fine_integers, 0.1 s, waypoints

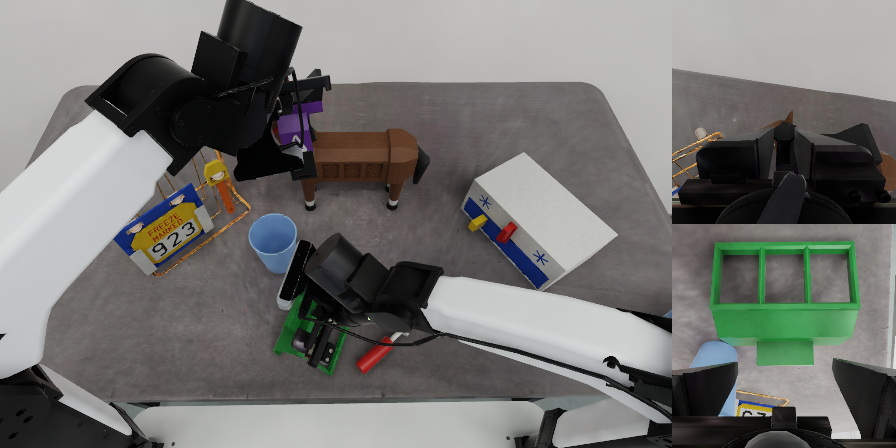R 197 45 101, 20 50 -84, -93 37 0, 80. L 407 102 364, 85 5 -52, 12 -99 9, 18. Camera -5 8 695, 52 -1 -85, -1 -100 0
19720,4451,10113,-14780,21820,4301,8006,40700,10241,36352,27136,2278,15212,1796

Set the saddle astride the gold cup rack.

19836,4840,10342,-14719,21725,4339,8030,39563,19392,36546,28171,4866,16134,0
